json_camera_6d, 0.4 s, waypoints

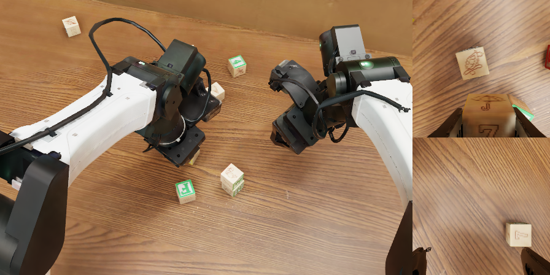R 149 -22 831, -33 20 92, 70 -61 38, 75. L -44 23 833, 16 36 92, 75 56 -35, 30. Camera 819, 0 -50 -87
{"right": {"position": [0.149, -0.022, 0.831], "rotation": [-0.637, -0.769, -0.060, 0.699, -0.608, 0.376], "gripper": 0.075}, "left": {"position": [-0.044, 0.023, 0.833], "rotation": [0.639, -0.746, 0.188, 0.753, 0.557, -0.349], "gripper": 0.030}}

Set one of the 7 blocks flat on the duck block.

{"right": {"position": [0.188, -0.033, 0.865], "rotation": [-0.662, -0.749, -0.042, 0.682, -0.624, 0.380], "gripper": 0.076}, "left": {"position": [0.012, 0.033, 0.790], "rotation": [0.648, -0.747, 0.148, 0.742, 0.576, -0.344], "gripper": 0.018}}
